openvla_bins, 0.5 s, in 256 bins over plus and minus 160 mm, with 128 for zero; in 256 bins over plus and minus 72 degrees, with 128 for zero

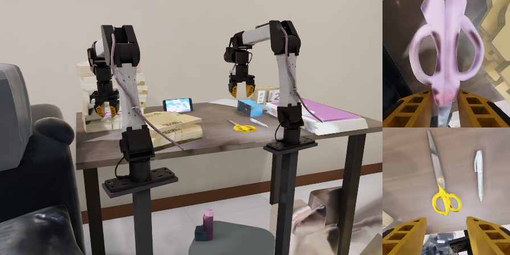R 226 -147 1507, 1 96 27, 99 -6 15, 52. L -323 -50 1295, 0 92 40, 100 0 -1, 28. Camera 433, -1 -96 -28

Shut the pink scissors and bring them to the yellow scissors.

128 128 128 128 128 128 142 176 124 128 128 141 132 0
